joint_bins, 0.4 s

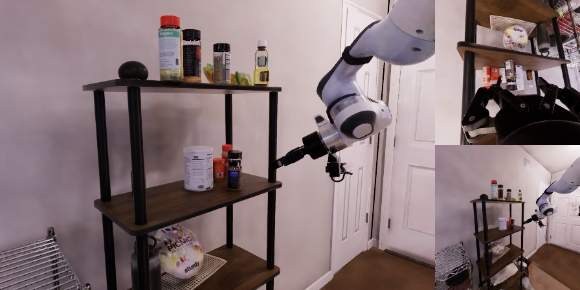R joints 20 14 -47 -120 95 129 -115, 668 -164 98, 77 41 -49, -44 89 5, 87. Camera 119 540 293, 75 -64 -15, -65 -76 -1

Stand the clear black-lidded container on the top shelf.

126 134 131 132 137 126 121 255
